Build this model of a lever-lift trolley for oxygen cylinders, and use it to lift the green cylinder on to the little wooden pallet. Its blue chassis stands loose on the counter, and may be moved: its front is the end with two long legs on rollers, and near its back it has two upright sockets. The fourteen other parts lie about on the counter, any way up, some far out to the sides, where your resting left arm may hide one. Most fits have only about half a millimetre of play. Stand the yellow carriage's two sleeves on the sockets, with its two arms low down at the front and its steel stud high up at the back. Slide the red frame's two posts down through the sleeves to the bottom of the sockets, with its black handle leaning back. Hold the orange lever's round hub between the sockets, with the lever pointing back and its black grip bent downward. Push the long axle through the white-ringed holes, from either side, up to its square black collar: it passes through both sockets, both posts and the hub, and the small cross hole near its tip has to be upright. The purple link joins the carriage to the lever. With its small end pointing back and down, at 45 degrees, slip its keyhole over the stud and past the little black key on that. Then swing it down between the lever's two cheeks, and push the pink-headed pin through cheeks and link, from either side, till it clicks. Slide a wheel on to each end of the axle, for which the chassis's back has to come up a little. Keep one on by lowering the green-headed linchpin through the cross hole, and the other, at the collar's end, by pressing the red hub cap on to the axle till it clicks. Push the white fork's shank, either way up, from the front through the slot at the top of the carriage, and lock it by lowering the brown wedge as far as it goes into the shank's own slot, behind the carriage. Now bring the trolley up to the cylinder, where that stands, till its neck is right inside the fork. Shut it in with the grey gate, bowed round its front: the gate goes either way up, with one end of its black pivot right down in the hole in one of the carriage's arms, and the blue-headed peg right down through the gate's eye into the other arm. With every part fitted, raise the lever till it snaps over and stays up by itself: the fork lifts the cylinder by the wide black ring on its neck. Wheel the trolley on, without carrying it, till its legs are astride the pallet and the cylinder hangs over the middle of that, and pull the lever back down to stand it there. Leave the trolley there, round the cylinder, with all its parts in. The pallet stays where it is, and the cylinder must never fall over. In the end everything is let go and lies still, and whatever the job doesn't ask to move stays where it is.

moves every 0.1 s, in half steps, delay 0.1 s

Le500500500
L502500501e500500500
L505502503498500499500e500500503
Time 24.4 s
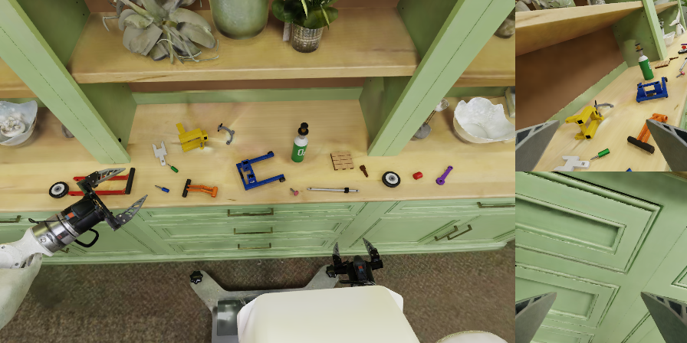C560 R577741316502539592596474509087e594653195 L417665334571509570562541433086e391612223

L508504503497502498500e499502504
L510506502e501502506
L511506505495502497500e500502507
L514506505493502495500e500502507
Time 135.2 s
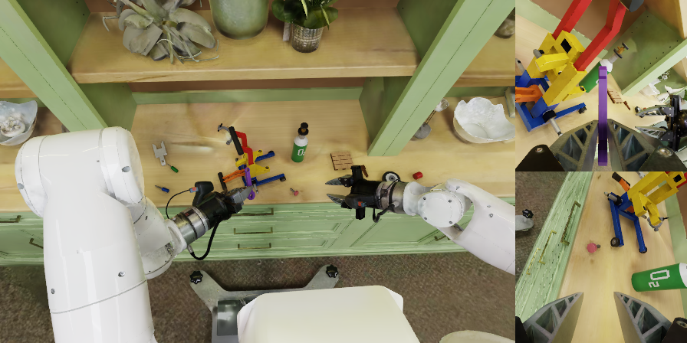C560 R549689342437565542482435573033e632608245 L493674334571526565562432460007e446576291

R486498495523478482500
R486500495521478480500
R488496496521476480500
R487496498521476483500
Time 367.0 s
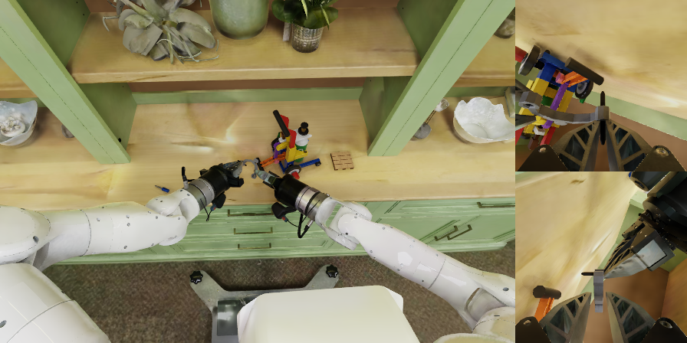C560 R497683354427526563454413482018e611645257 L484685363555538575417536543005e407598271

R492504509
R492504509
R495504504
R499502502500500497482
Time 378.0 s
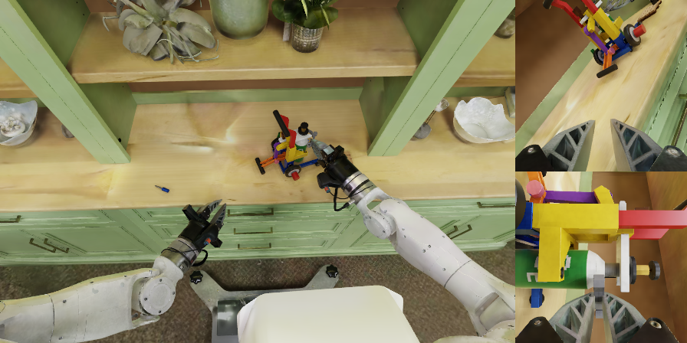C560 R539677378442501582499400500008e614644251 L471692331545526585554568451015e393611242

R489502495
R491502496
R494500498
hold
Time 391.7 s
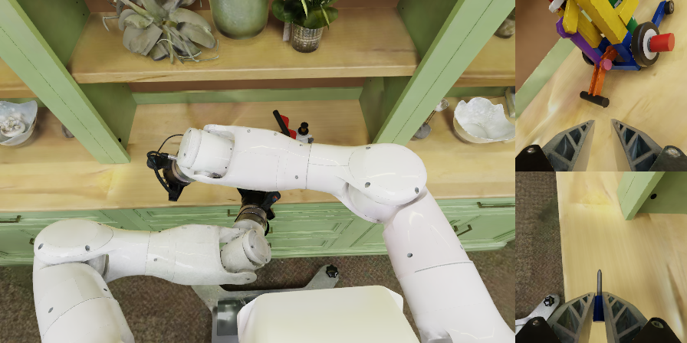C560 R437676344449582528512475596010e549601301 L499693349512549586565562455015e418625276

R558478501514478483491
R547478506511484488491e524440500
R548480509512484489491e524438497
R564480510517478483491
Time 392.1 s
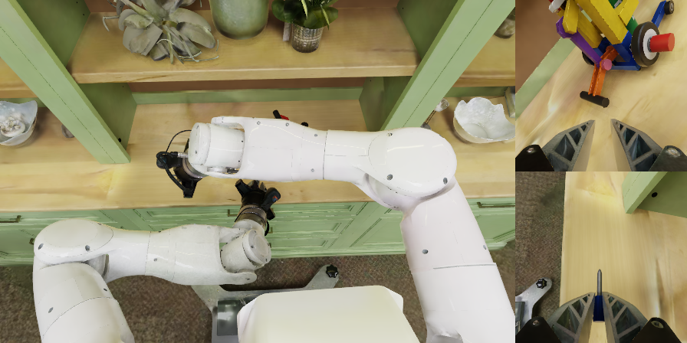C560 R446672343453584527497467594010e555591301 L499693349512549586565562455015e418625276

R552484509512486486491
R549482507511484488491
R561480506514478483491
R549482510514486488491
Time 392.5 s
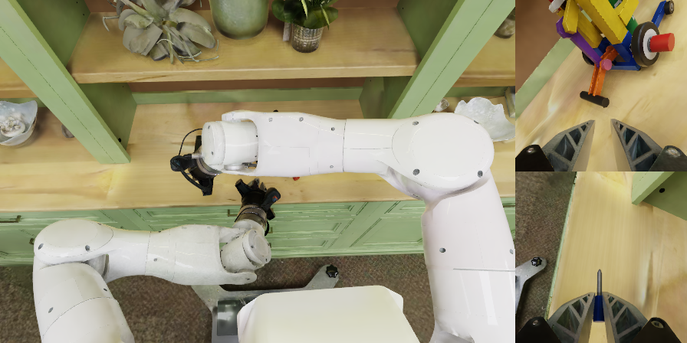C560 R458669345458586530480460589010e560582300 L499693349512549586565562455015e418625276

R547482506512484489491
R561482503514478483491
R548484509511486488491
R544484506511484488491
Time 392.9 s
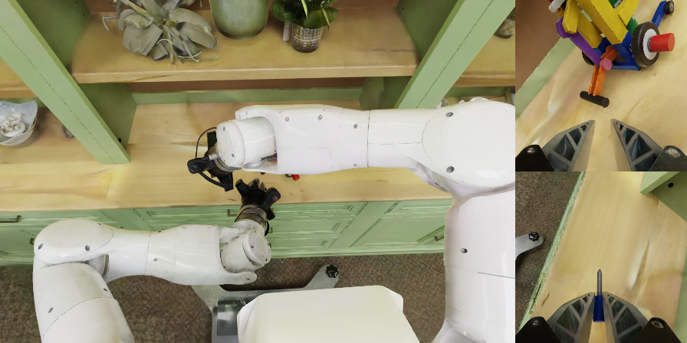C560 R467666346462587532468455583010e565574298 L499693349512549586565562455015e418625276

R560482505515478481491
R544484506511486488491
R545484505511486488491
R561482506516478484491
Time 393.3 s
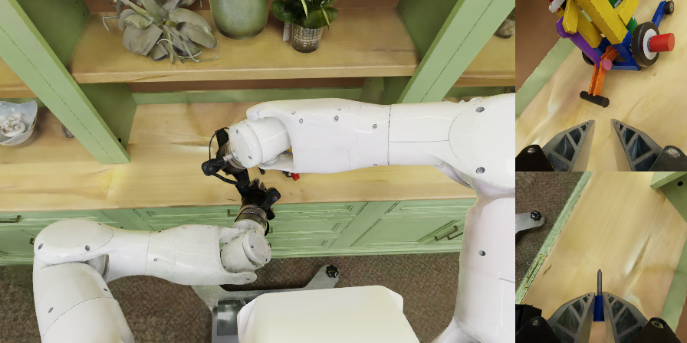C560 R477663347466587535452452573010e571567294 L499693349512549586565562455015e418625276

R573476507518474481491
R575476508516474480491
R575476508516476480491
R575476508519476479491
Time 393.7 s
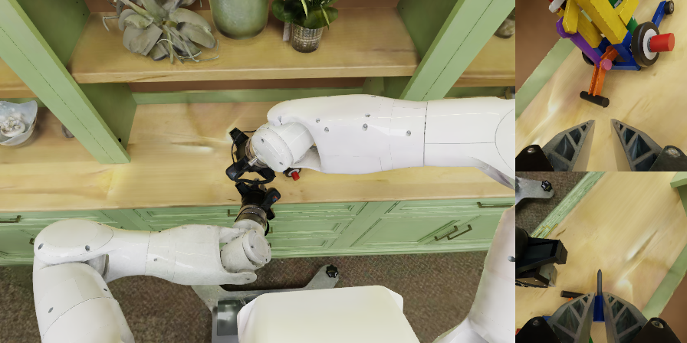C560 R489659349470587539435451558010e577561289 L499693349512549586565562455015e418625276

R574478505519476479491e549478468
R574478505516476480491e552484468
R571478503515476481491 L507492507500512500500
R573476507517476483491 L516486516498526499500
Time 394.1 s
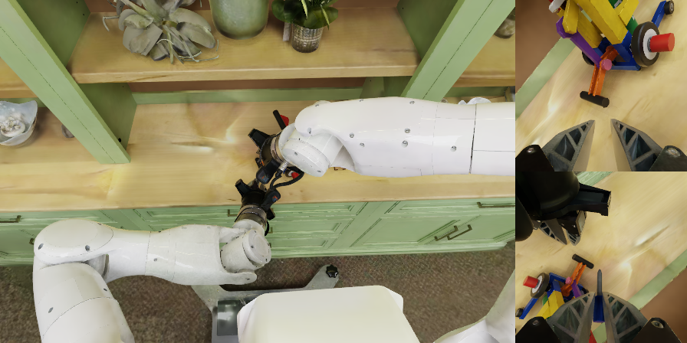C560 R504655350474585546419455538010e585556283 L500693349514550586564561454015e417624276

R547486503510486490491 L504486515500516500500
R545484505510486490491 L502486514502516501500
R557480506516478484491 L516488511500526500500
R548484504511488488491 L502488514502516501500
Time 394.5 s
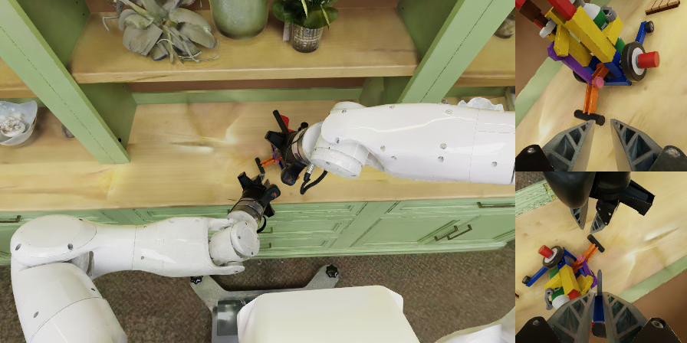C560 R515651352476583550410461521010e593553277 L503690351528550582556560444015e413618275

R548486502510486490491 L501488516500516503500
R561480506513478485491e551506462 L514490512499526502500
R550484505510488490491 L502486518502516501500
R547486506511486488491 L493496510
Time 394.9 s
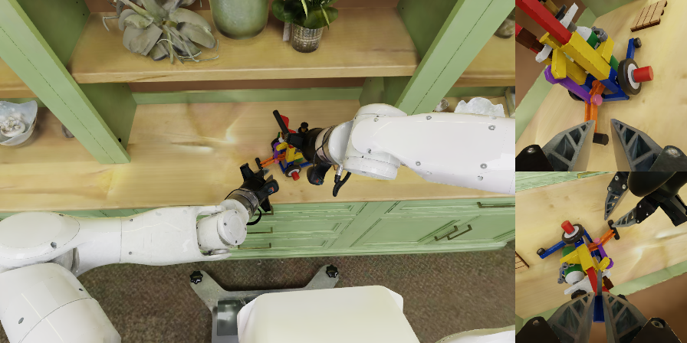C560 R526648353477581555405469506010e601553269 L505687355540550577547561436015e411612274

R559484507517478483491
R562490512517478483491
R551498511515476481491
R531512519515476481491
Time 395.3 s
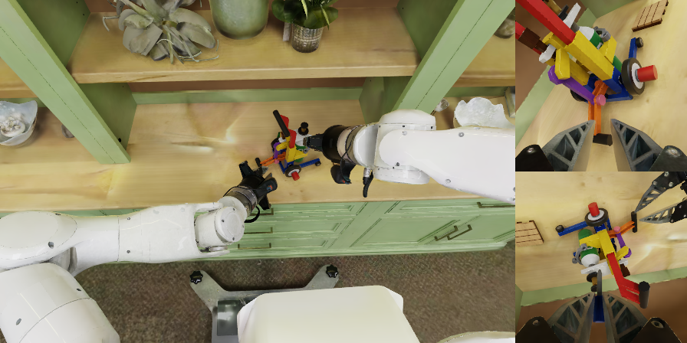C560 R536646355478577560403481488010e607554264 L505687355540550577546561436015e410611274

R514526522517476483491e509518511
R499548529514478483491e495522535
R490562532512480486491
R489550526508486489491
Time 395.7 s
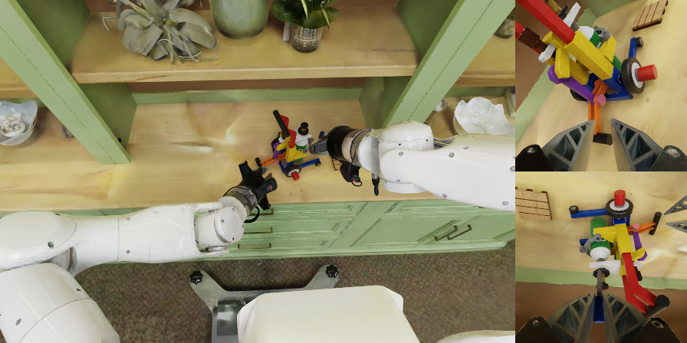C560 R537653362476571566405498467010e607558268 L505687355540550577546561436015e410611274

R493550524502494494491
R491546530
R492546529
R491536523
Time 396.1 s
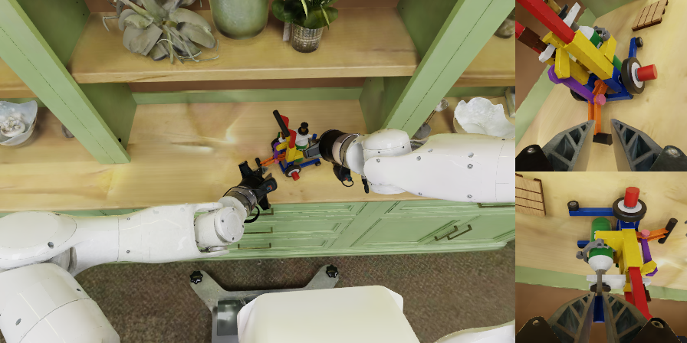C560 R536662367476571566406500465010e603561276 L505687355540550577546561436015e410611274

R494522515
R496518512
R496518512
R496518509
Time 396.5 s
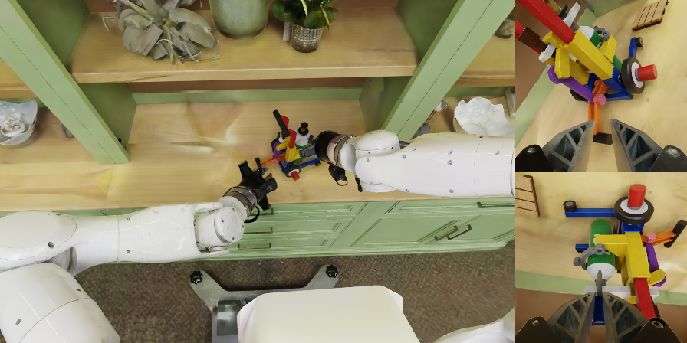C560 R535666370476571566406500465010e600563280 L505687355540550577546561436015e410611274

R497514508
R497510508
R497510508
R495510507
